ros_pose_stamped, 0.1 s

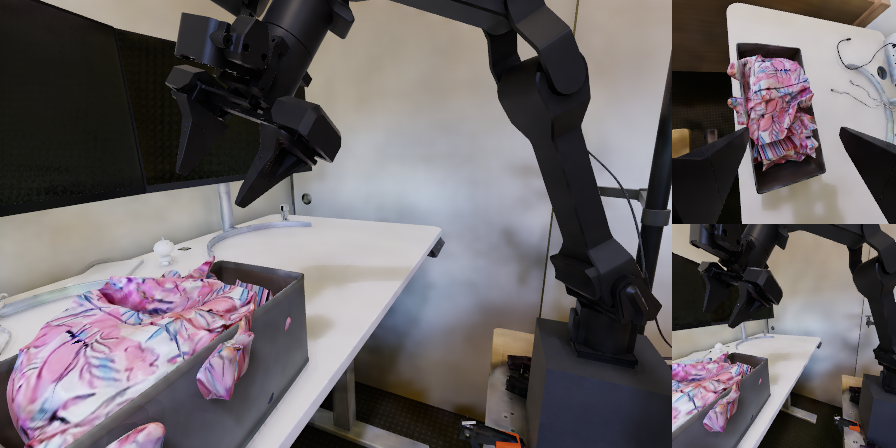R 386 289 261, 33 43 -84, 94 -13 31, 85. Camera 144 519 288, 43 -87 -23, -90 -44 -3
pose: {position: {x: 0.3861, y: 0.2888, z: 0.2611}, orientation: {x: -0.697, y: -0.658, z: -0.282, w: 0.046}}
gripper: {position: 0.0846}

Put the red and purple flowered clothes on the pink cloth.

pose: {position: {x: 0.3788, y: 0.2869, z: 0.2698}, orientation: {x: -0.703, y: -0.652, z: -0.281, w: 0.043}}
gripper: {position: 0.0856}
